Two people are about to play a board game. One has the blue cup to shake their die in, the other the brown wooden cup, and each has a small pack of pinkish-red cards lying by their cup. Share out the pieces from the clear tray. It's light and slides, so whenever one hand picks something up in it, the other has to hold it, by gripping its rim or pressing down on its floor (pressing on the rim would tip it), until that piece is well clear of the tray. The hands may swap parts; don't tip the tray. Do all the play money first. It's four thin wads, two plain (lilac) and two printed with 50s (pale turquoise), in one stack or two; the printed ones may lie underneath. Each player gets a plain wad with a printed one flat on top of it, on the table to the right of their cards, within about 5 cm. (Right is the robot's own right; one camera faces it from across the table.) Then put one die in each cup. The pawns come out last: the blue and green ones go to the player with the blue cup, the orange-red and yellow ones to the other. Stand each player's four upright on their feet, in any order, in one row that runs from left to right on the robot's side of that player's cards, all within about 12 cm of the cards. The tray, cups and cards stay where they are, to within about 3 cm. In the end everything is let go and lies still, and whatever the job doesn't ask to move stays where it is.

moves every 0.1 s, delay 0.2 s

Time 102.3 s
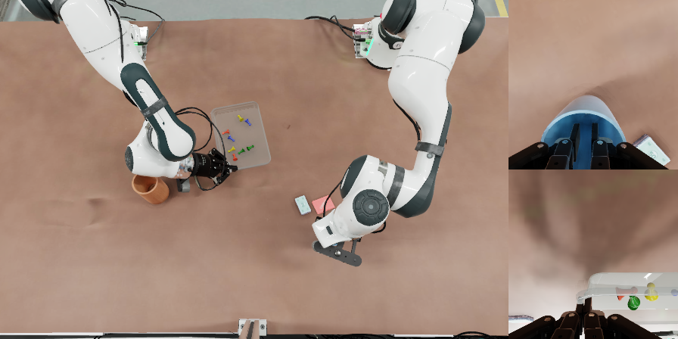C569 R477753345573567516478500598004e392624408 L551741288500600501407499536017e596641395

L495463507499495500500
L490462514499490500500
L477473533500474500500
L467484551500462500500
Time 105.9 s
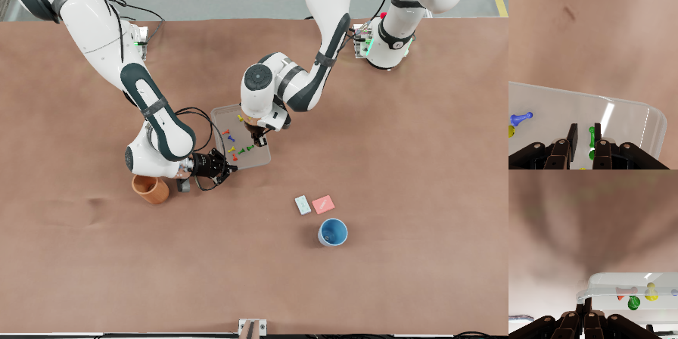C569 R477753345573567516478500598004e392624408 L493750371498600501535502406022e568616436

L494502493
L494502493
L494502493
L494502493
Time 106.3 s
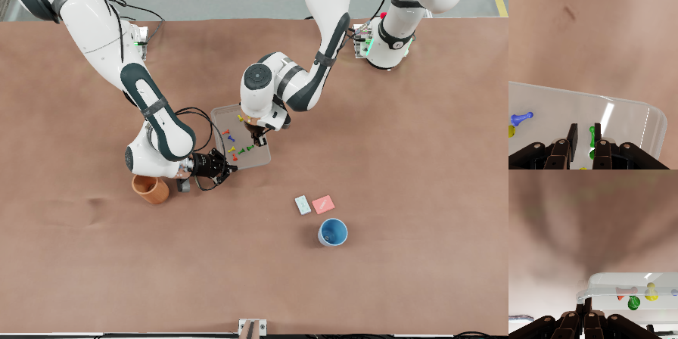C569 R477753345573567516478500598004e392624408 L493750371498600500534501406022e567616437

L495502495
L497502497
L499501498
hold
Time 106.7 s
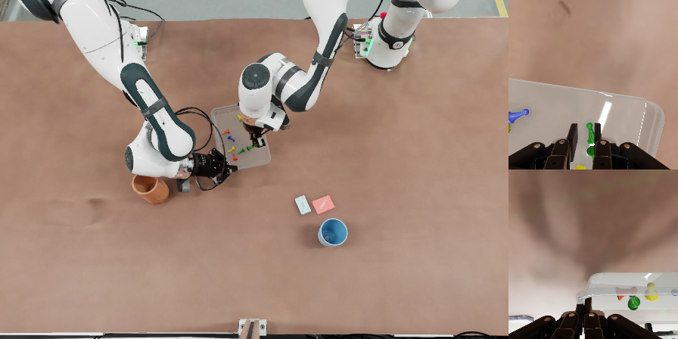C569 R477753345573567516478500598004e392624408 L492750369498600499534499406022e567617437

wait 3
L499504499
L500509498501501500500
L500514498501501499500
L500517498e487513501
L500517498501501498500e486514503
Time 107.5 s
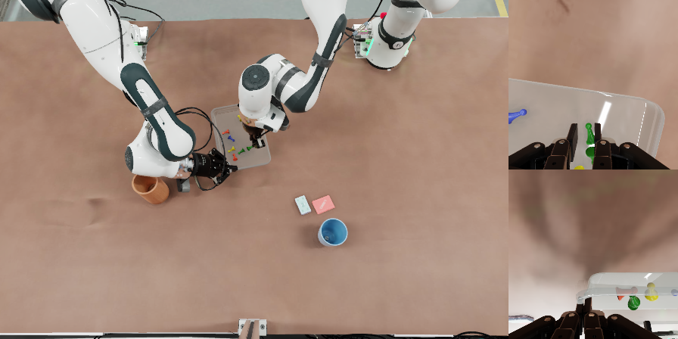C569 R477753345573567516478500598004e392624408 L492752369498600499534499406022e565618437

L500516498
L499512499
L499508500
L500504499
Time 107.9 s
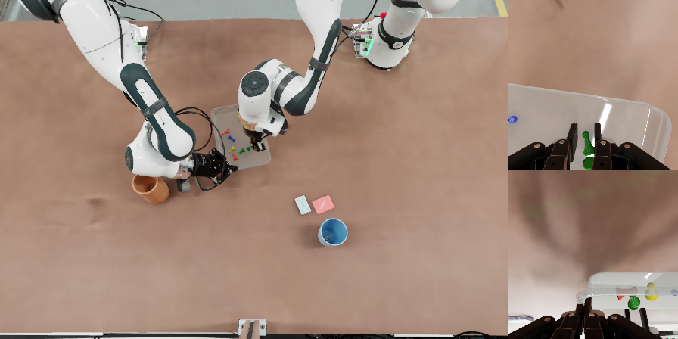C569 R477753345573567516478500598004e392624408 L492757369499600499533499406022e563621437

Le496503503
Le497502503
hold
L501501502
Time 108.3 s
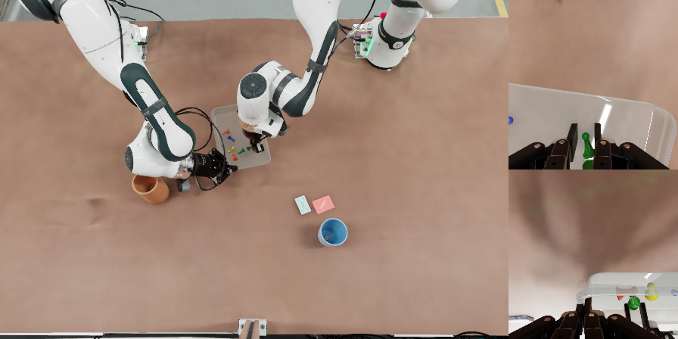C569 R477753345573567516478500598004e392624408 L492758368499600499533499406022e561623437

L501501502
L501501502
L502500501
hold
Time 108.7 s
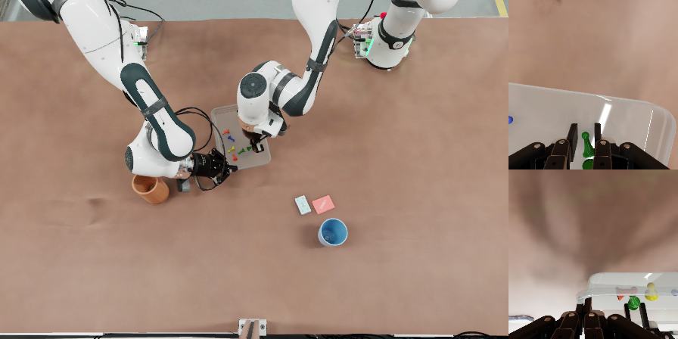C569 R477753345573567516478500598004e392624408 L492758368499600499533499406022e561623438

hold
L501500502
L501500502
hold
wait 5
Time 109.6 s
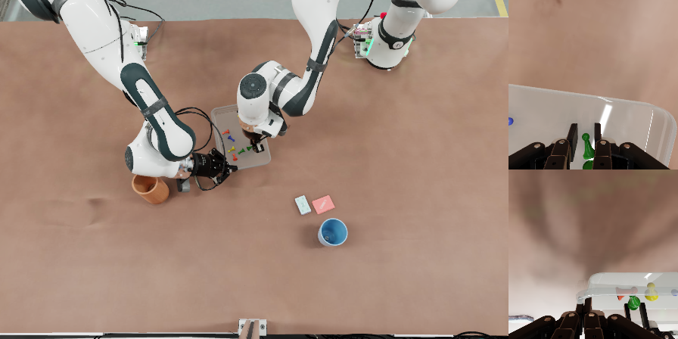C569 R477753345573567516478500598004e392624408 L492758369500600500533500406022e561623438

L500500500500500500477
L500500500500500500477
L500500500500500500479
L500500500500500500492
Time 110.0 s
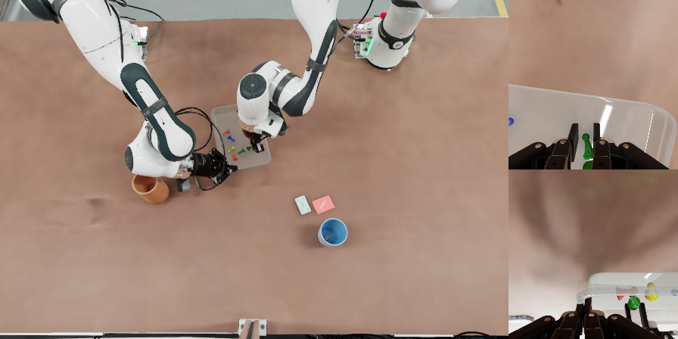C569 R477753345573567516478500598004e392624408 L492758369500600500533500406014e561623438

L500500500500500500492
L500500500500500500492
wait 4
L500495500
L500489500
L500477500
L501467501
L504457501500507500492
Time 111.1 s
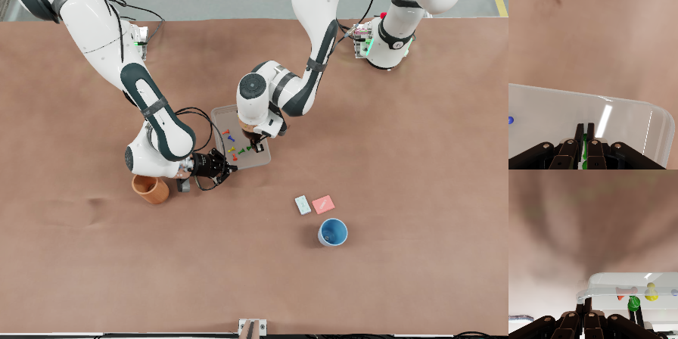C569 R477753345573567516478500598004e392624408 L492756368500600499533499406008e561622438

L508451500501514500492e520473510
L515454497500530499492e524472505
L521460493500543499492
L525474491499555499492
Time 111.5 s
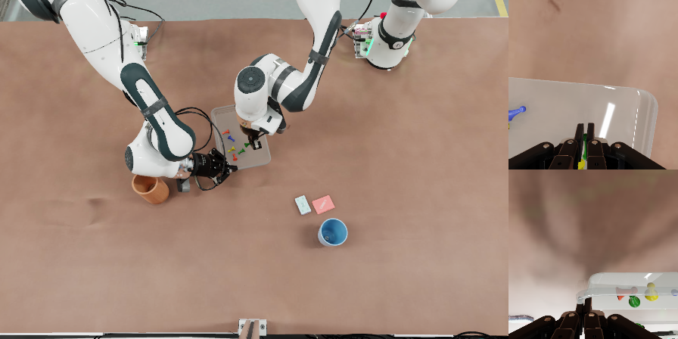C569 R477753345573567516478500598004e392624408 L491747367499600500524500403008e563619439

L529485489499562499492
L531493490499565499492
L530495490499566499492
L529494491499567500492
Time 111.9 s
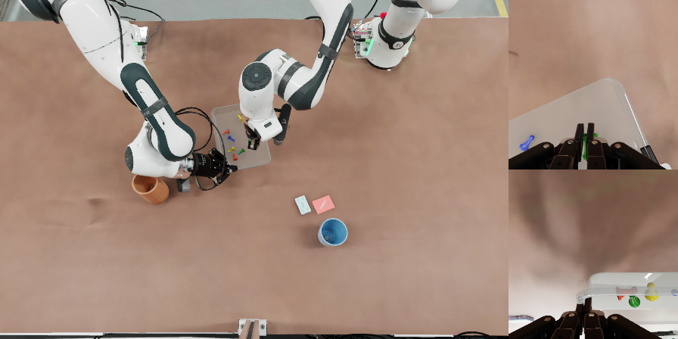C569 R477753345573567516478500598004e392624408 L495740363499600501469500405008e568615438

L527492491499568500492
L526491491498568501492
L525490490498568501492
L525490490498568501492
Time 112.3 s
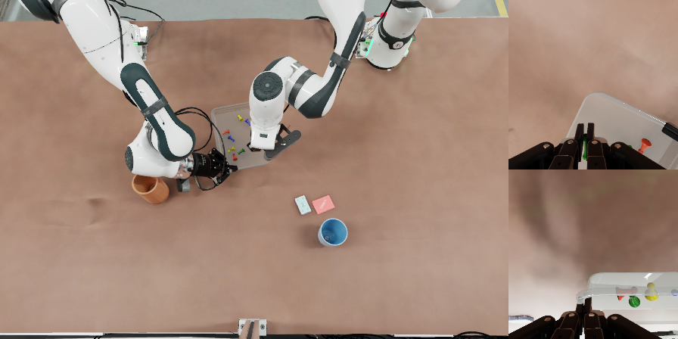C569 R477753345573567516478500598004e392624408 L502741359500600502415501448008e573614433

L525491490498568501492
L525491490497568501492
L524491490497568501492
L524491489497568501492
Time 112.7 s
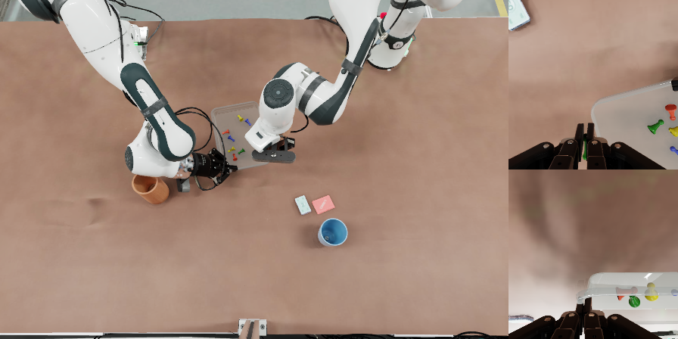C569 R477753345573567516478500598004e392624408 L510741354500600503403499525008e578612428

L523491489497568501492
L523491489497568502492
L523491489496568502492
L523490489495568508492
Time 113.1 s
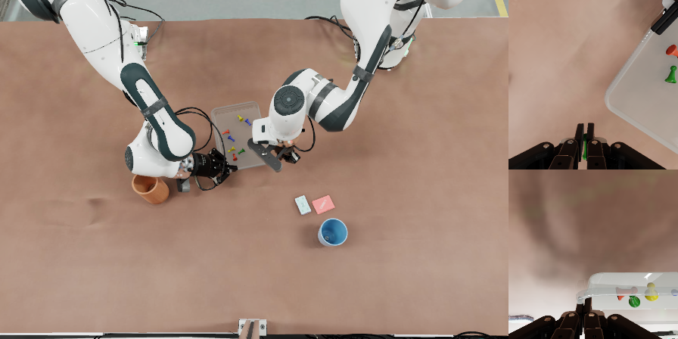C569 R477753345573567516478500598004e392624408 L515741350501600504436498576008e583612424

L521490490495562511492
L518490494495548511492
L517490496498538518492e543488490
L511489500500527518492e540489492
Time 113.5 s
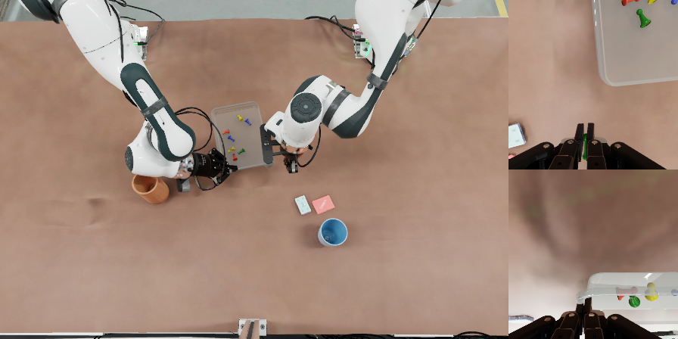C569 R477753345573567516478500598004e392624408 L521741345494600504503496600008e590611419

L510489500503526524492
L510488499502521521492
L510489496506516530492
L510491493511511537492
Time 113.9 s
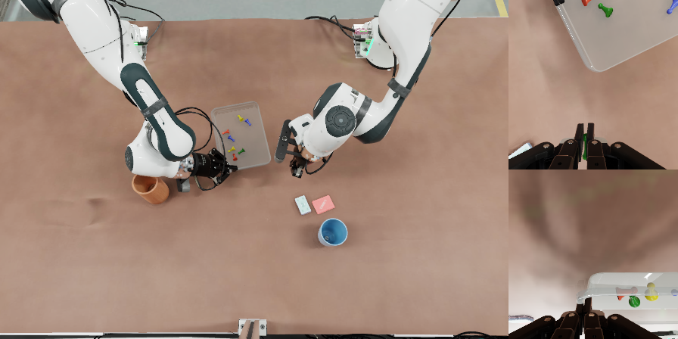C569 R477753345573567516478500598004e392624408 L525740344478597511529496596008e600611415

L512494491515506544492
L515495486518503547492
L513494481519500548492
L508493477520499549492
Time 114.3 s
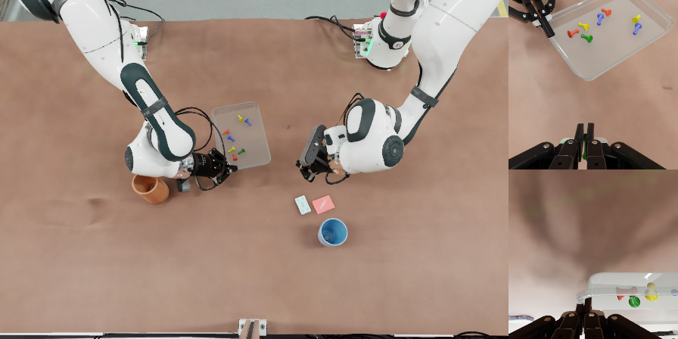C569 R477753345573567516478500598004e392624408 L531739343443577529542497591008e618617406

L503498476518498547492
L500504476517497544492
L496511479513497534492
L494515482509497525492
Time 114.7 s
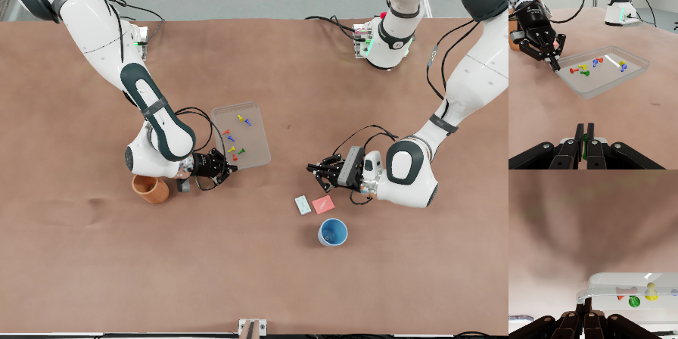C569 R477753345573567516478500598004e392624408 L537741340417536542544498590007e635637394

L492513485505498515492
L492509487502499508492
L494503490500500503492
L496501492
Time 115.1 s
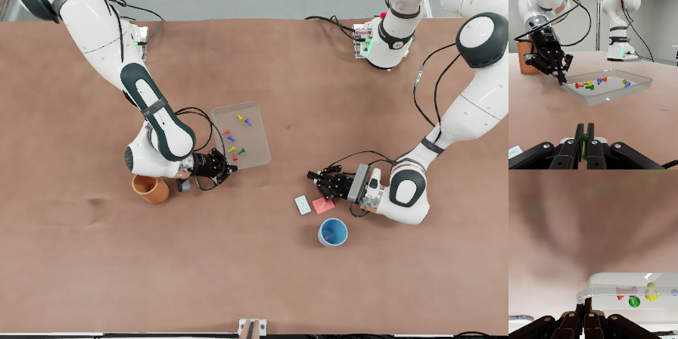C569 R477753345573567516478500598004e392624408 L537750338410514542542498591007e640658388

L497499495
L499499497
L500499498
hold
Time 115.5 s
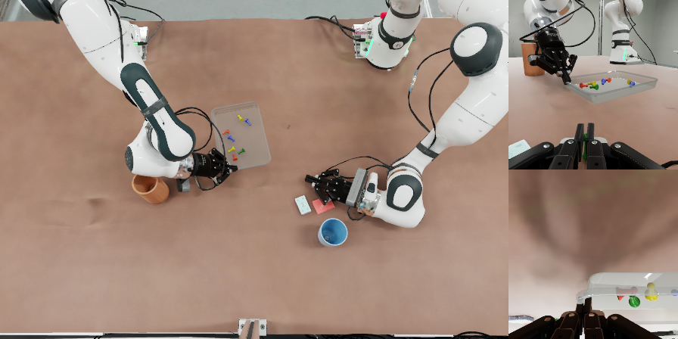C569 R477753345573567516478500598004e392624408 L535751336410513541541499591007e640663387

hold
hold
hold
hold
hold
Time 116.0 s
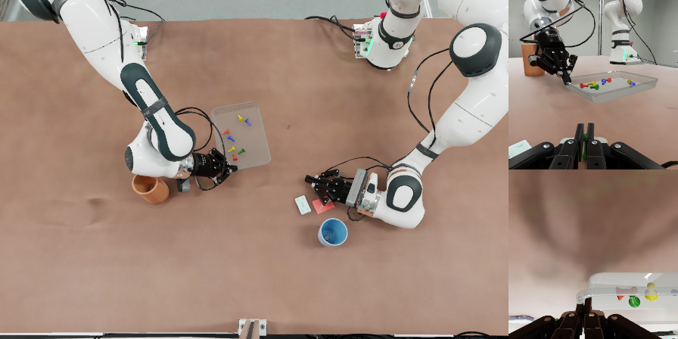C569 R477753345573567516478500598004e392624408 L535751336410513542542500591007e640663387

hold
L500499499501499500522
L500499499501499500522
L501499500501499500522
